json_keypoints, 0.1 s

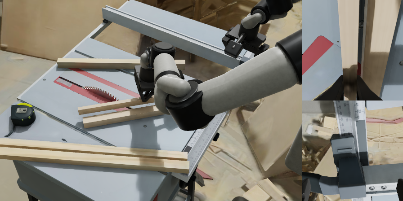R 307 -179 116, 1 -1 -100, 100 0 1, 89. L 482 112 53, 9 11 -99, -78 63 -1, 12. Camera -40 770 931, 41 -55 -73, -79 -61 1
{"right": {"points": [305.2, -177.9, 236.0, 252.3, -178.9, 115.3, 361.4, -178.5, 116.7]}, "left": {"points": [470.3, 99.5, 171.4, 469.0, 122.3, 52.5, 494.1, 102.1, 52.7]}}

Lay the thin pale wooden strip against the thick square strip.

{"right": {"points": [303.1, -176.8, 236.0, 250.1, -177.7, 115.3, 359.2, -177.4, 116.7]}, "left": {"points": [467.2, 100.5, 163.5, 467.3, 122.2, 44.7, 489.3, 104.4, 44.8]}}
